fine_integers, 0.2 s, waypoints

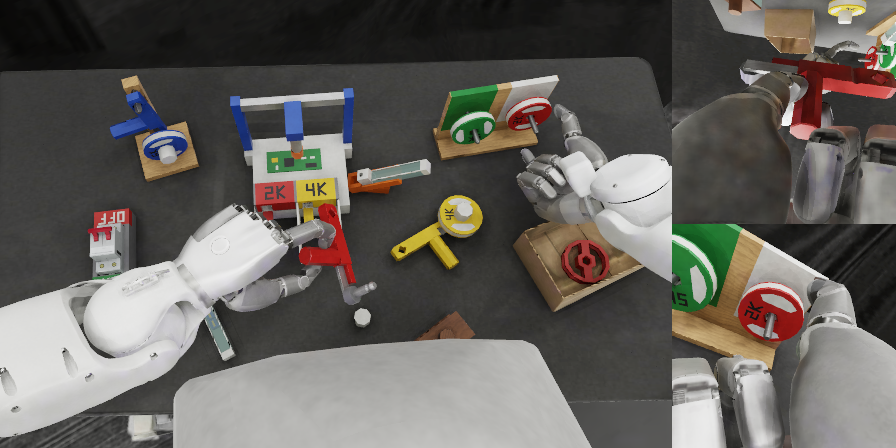R 587 -280 114, 91 40 -9, 20 -23 95, 83, tips -52 -46 202, -50 -144 200, -16 -72 106, 1 -77 95, 21 -84 84. L 372 43 197, 22 -69 -69, 79 -28 54, 17, tips -42 82 195, -41 109 195, -17 71 106, 1 78 96, 18 81 87. Camera 158 26 840, 37 0 -93, -1 -100 0
58674,-27965,11385,13149,14771,16342,8338,-5162,-4633,20204,-5036,-14382,19986,-1615,-7207,10623,140,-7715,9454,2075,-8419,8415,37215,4268,19728,20297,11629,-2146,1726,-4189,8161,19537,-4138,10855,19539,-1720,7142,10550,58,7806,9640,1835,8090,8657

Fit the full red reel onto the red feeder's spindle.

59333,-27702,9478,13395,13459,16836,8621,-5134,-4705,20215,-5005,-14313,19996,-1615,-7208,10623,140,-7715,9453,2071,-8423,8411,37190,4257,19715,20285,11623,-2143,0,-4199,8138,19548,-4137,10855,19539,-1720,7142,10550,60,7802,9644,1835,8090,8656
